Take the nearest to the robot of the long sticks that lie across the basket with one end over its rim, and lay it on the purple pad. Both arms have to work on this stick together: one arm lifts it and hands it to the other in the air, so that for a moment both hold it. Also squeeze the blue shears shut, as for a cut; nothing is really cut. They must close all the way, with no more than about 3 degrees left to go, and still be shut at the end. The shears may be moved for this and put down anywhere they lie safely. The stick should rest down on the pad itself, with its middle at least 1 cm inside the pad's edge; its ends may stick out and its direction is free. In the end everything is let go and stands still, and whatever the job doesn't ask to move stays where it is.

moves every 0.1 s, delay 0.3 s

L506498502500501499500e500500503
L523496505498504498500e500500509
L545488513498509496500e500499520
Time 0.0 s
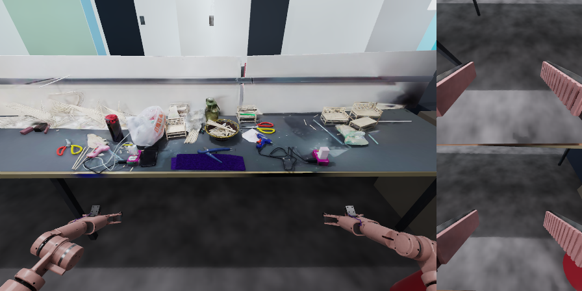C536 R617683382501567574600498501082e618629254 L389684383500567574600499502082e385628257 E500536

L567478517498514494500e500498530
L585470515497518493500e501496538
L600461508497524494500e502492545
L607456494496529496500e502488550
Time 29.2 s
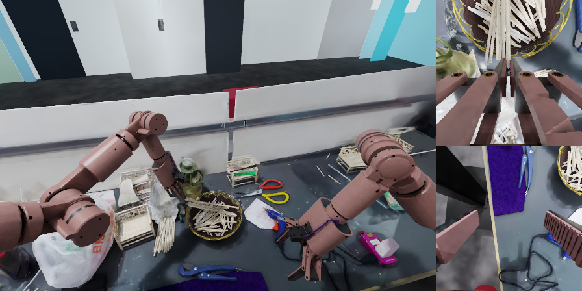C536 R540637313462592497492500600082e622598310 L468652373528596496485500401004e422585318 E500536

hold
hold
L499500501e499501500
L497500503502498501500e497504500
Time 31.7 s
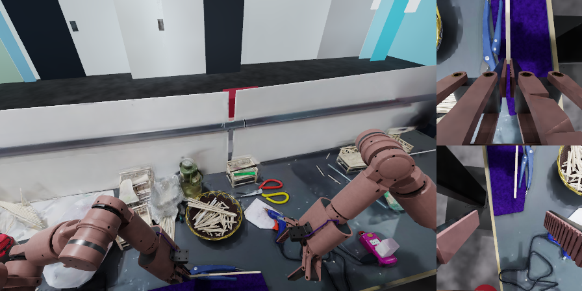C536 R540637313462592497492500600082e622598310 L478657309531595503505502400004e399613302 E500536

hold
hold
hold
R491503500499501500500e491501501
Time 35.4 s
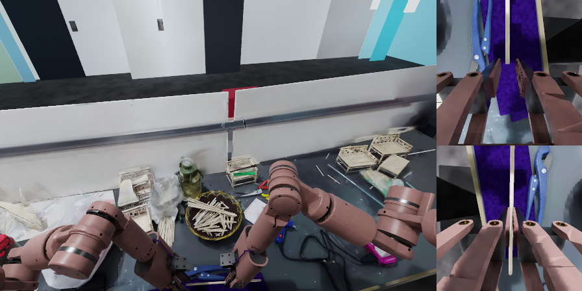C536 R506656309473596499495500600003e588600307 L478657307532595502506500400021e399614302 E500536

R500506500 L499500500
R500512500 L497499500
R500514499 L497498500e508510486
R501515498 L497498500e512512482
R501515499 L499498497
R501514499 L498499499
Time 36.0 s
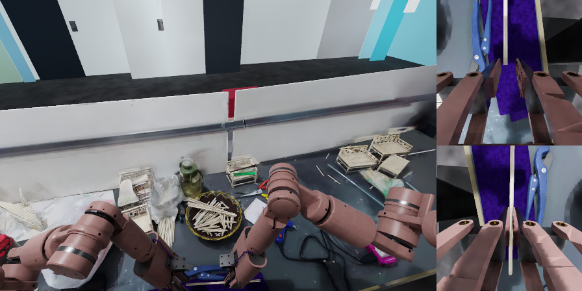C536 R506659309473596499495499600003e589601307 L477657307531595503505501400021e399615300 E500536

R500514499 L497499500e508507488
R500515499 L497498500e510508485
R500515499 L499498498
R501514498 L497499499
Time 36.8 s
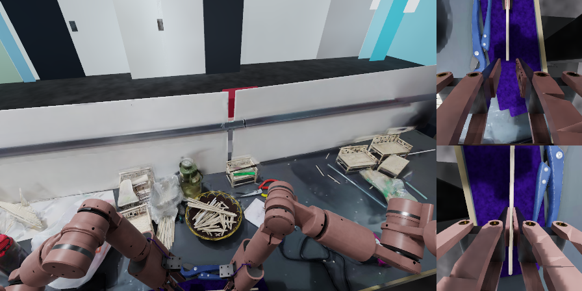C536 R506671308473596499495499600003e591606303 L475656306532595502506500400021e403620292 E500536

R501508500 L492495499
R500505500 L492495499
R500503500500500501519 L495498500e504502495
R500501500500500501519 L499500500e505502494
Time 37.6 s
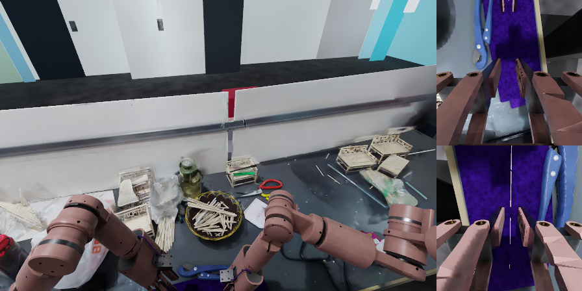C536 R506677308472596499495499600021e592608301 L471653306532595502506500400021e405622288 E500536

hold
R500494500 L499495500
R500489500 L498490500
R500487499 L499487500
R500486500 L500487500
R500486501 L500488501
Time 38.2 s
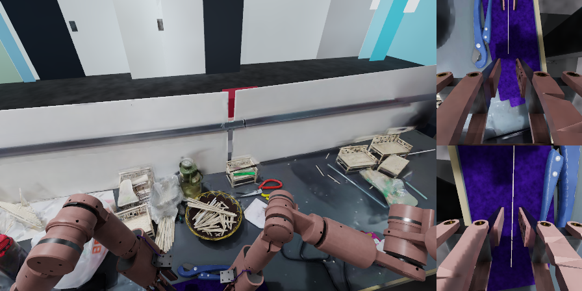C536 R506675308472596499495500600021e592607301 L470651306531595502505500400021e407621289 E500536

R500486501 L499488501
R499486500 L499488500
R499487500 L500488500
R499492500 L500493501
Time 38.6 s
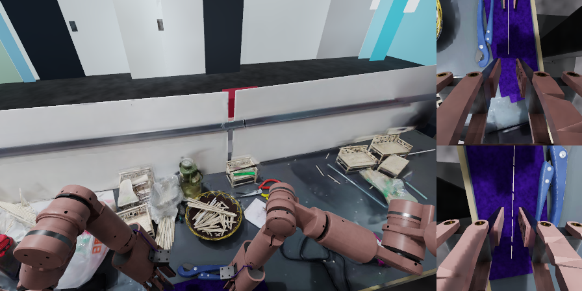C536 R506669307472596499494500600021e591605303 L470646306531595502505500400021e410619291 E500536

R500498500 L501498501
hold
hold
hold
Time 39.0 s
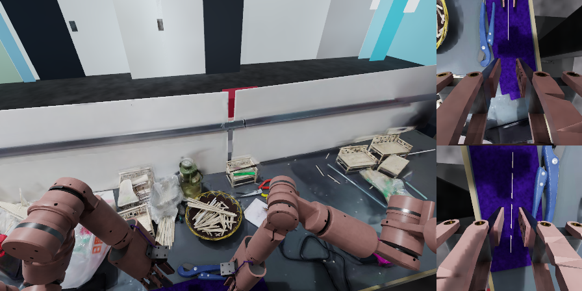C536 R506666308472596499495499600021e591604304 L470643306531595502505500400021e412618292 E500536

hold
hold
hold
hold
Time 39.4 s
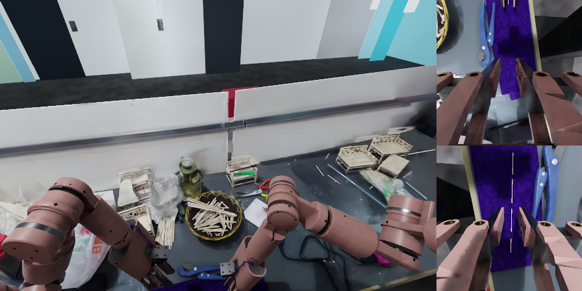C536 R506665308472596499495499600021e591604304 L470643306531595502505500400021e412618292 E500536

hold
hold
hold
hold
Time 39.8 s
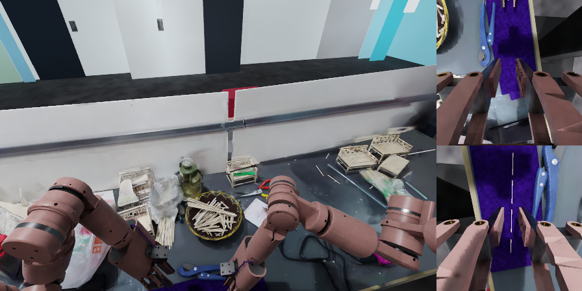C536 R506665308472596499495499600021e591604304 L470643306531595502505500400021e412618292 E500536

hold
hold
hold
hold
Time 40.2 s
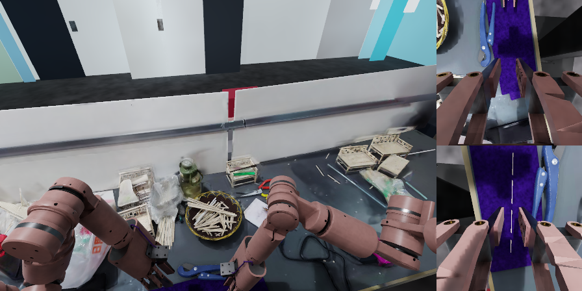C536 R506665308472596499495499600021e591604304 L470643306531595502505500400021e412618292 E500536

done
